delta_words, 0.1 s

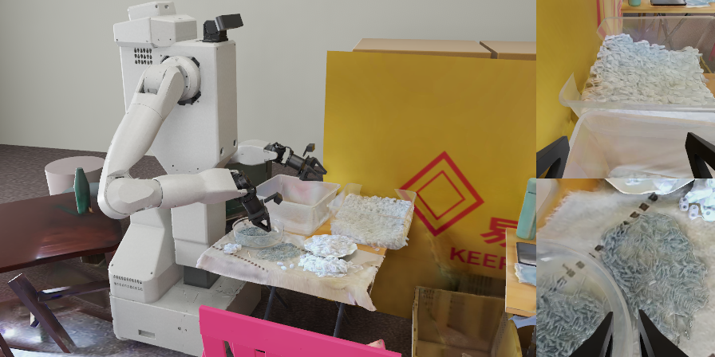R -2 815 1709, 48 87 11, 8 8 -99, 19. L 221 721 2016, 88 37 -30, -33 1 -95, 89. Camera 902, 0 34 94, 100 0 0

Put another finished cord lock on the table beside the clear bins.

R left 39 down 2 near 2 tipnear 2 cw 1 tipleft 3 close 1
